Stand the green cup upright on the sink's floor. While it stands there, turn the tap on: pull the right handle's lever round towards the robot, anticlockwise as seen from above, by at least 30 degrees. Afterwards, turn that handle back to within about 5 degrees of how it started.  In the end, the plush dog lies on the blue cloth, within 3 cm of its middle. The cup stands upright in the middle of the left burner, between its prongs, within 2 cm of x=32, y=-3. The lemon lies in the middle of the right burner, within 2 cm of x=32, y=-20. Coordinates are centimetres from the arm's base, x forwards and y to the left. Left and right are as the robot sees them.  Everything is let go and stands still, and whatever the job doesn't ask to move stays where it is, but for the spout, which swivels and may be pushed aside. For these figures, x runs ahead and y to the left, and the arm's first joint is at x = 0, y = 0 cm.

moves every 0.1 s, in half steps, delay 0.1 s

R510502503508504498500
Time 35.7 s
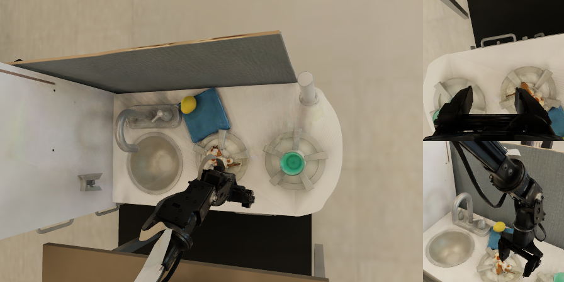C571 R462649228503599485402505518056

R518502506516510496500
R531504511530518492500
R545508510538524490500
R556508512545528487500
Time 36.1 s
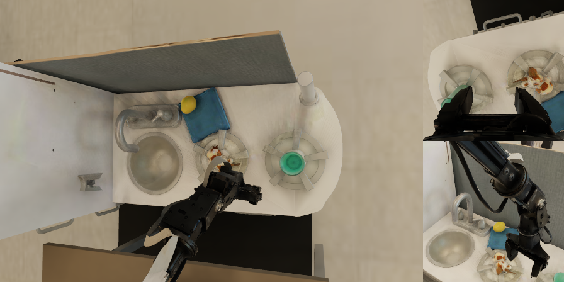C571 R468650233509599507404507527056

R559508514549530484500
R554510511549526484500
R549512508549524484500
R544520507532520489500
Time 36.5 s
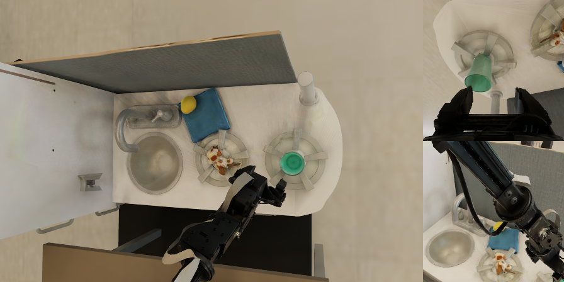C571 R480650238527586543412504546056

R540530507517516494500
R531540511507512500500
R526546511501510503500
R511526509501504503500
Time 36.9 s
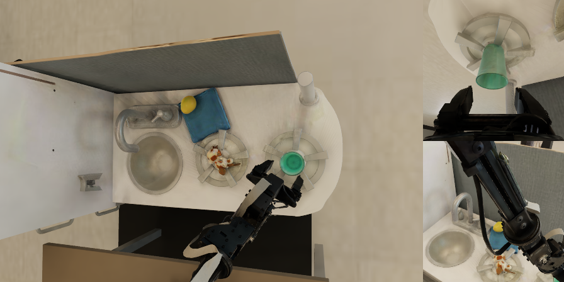C571 R486658240532582547415503552056

R496508502499498502500
hold
hold
hold
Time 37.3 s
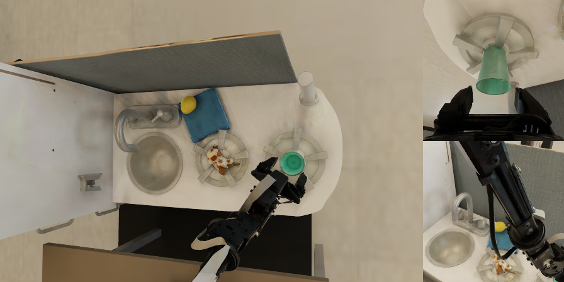C571 R487659240532582547415503552056

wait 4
R499502497
hold
R506520510
R513540521
R515546525
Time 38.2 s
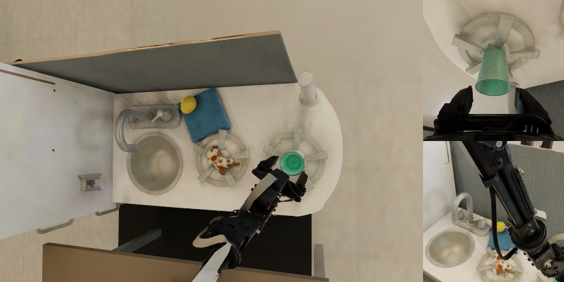C571 R488662242531582547415503552056

R513544521
R509524512500502500474
R502510504499502502474
R501500503500500500484
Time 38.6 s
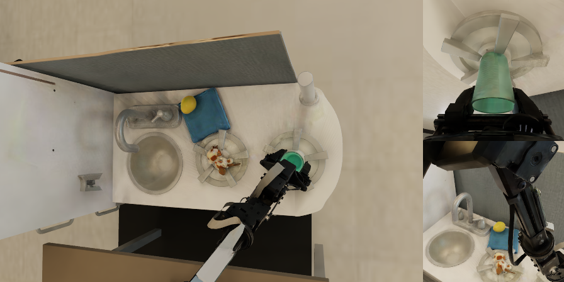C571 R489667245531583547415502553046

R502500501500500500485
R500502500500500500485
R497478501
R497452501
R484428500501496498490
R471412497501494498490
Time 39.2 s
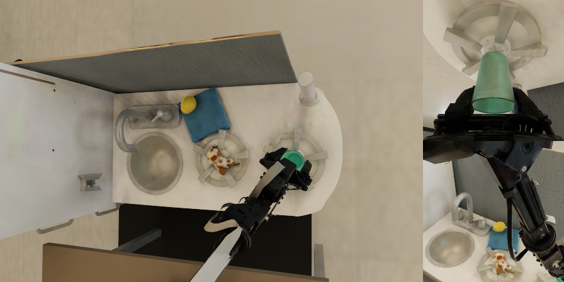C571 R489660245532582547415502553046

R423442492502482501490
R385470491503470499490
R360494485500460500490
R361496488501456498490
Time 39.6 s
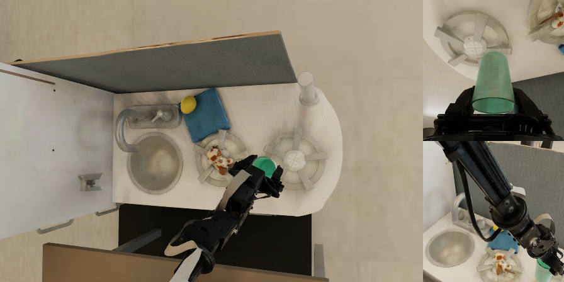C571 R470653242523583551407502537046

R362498486500454500490
R361498484500452500490
R360498485502448501490
R359500484502448501490
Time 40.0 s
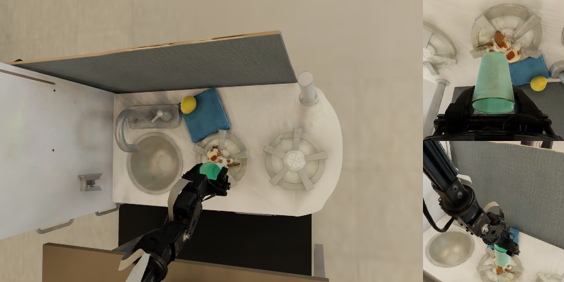C571 R443653240505583556400502506046

R361514484500446500490
R362524482500446500490
R371546483500450500490
R381564486497458501490
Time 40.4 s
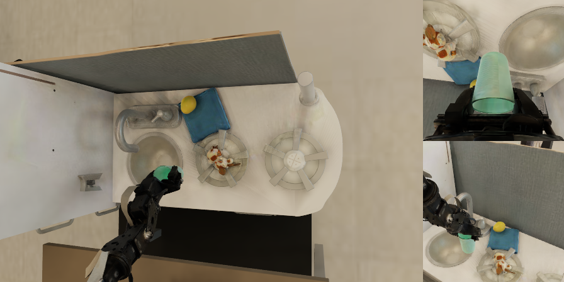C571 R417657237485582555404502472046

R409576500497470498490
R434580514498480499490
R454580519498488499490
R467578520498494499490
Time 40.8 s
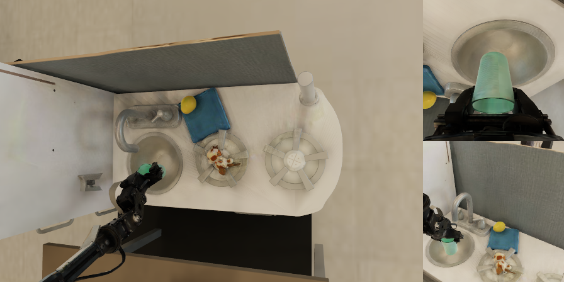C571 R402672239477583551409501458046

R472564521500494500490
R475554515
R488528509
R501508503
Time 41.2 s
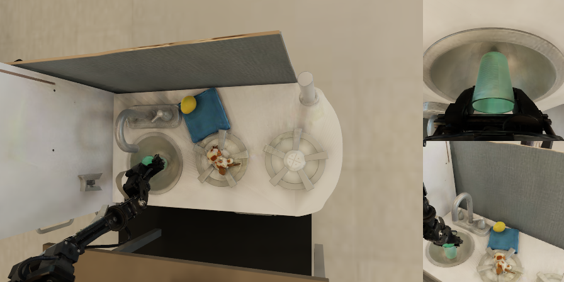C571 R398682242476583550410501456046

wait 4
R502506504500502500490
R508512507
R508520507
R504522505
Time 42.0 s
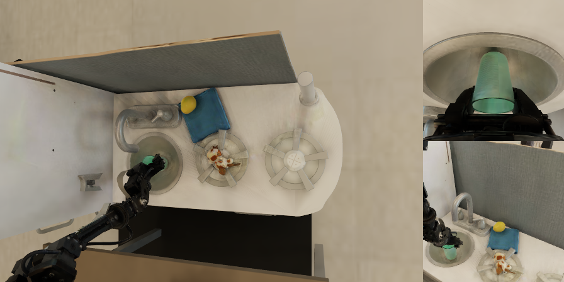C571 R398684243476583551411501455046

R502512504500502500514
R500502500500502500511
R502498501500502500508
hold
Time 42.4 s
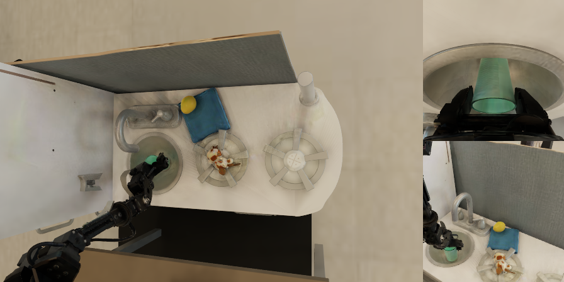C571 R399686242476583550410501455056

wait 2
R506480490
R513462478
R521442473493514500500
R528434472485528498500
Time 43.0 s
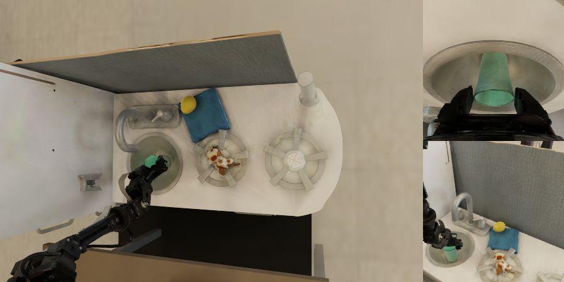C571 R401680240478584550409501458056

R537438492477542503500
R542446508474552508500
R549460524475558515500
R546468536478556522500
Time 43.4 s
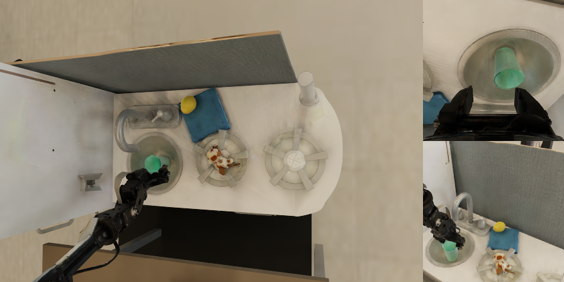C571 R409670238489592537401491493056

R543474546479554527500
R540474551481556533500
R531478558482552538465
R524480563485548542465
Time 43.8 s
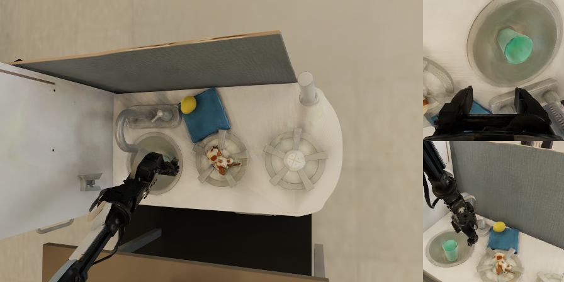C571 R415665247480594528410471534042

R505484570486542547479
R489494570485536554500
R480500562492526546500
R480508551495518536500
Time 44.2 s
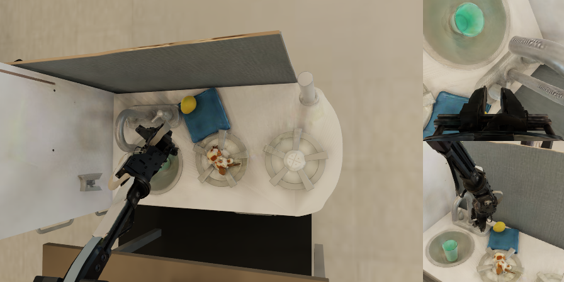C571 R413662261455585528437448557021

R472524532497508521500
R468538523500500507500
R481526509
R496508500
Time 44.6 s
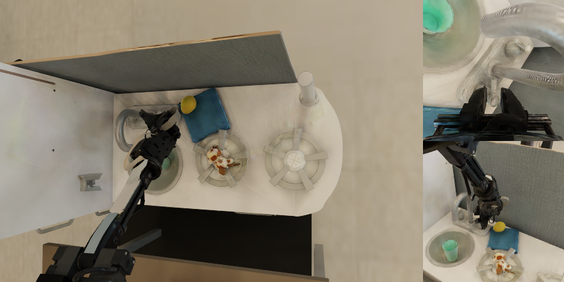C571 R410667266448581529445443561021

hold
R502498501
R500498500
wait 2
R490510506500502500500
R483522509
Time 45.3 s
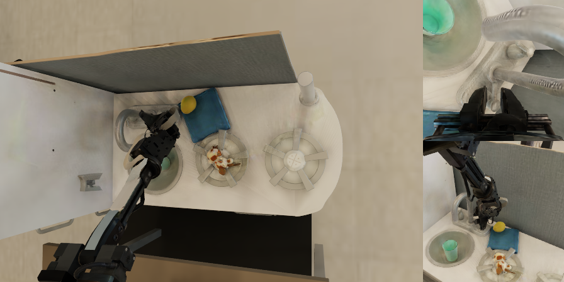C571 R409667267448580529445443560021

R480530511
R476532509500496500500
R484516504500496500479
R495502501500500500479
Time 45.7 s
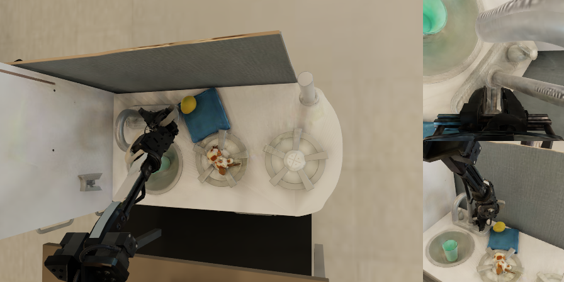C571 R406672268448580528444443560008

R501498503500500500493
R499500502500500500494
R499500502500500500494
R499498502502500501494
hold
R501500498500490500494
R503502495500480500494
R505500496501468498494
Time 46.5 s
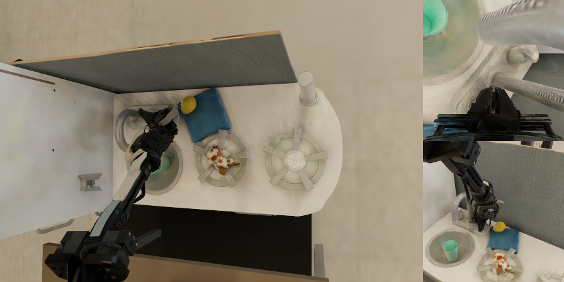C571 R406672268446580525441443557008

R506500494500464500494
R507502495500462500494
R506502497500462500494
R506500497500462500494
